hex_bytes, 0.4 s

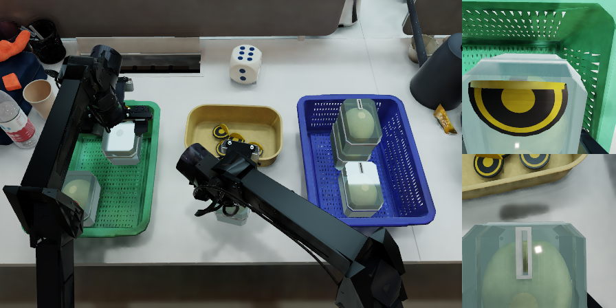R 6 762 355, 12 91 39, 97 -2 -25, 78. L -256 747 501, 0 99 15, 100 0 1, 78. Camera 872, 0 86 51, 100 0 0

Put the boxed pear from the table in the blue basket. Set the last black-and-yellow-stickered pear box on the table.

AE8C2358C8808016F44A07BCA924007B5A4D8E44AE
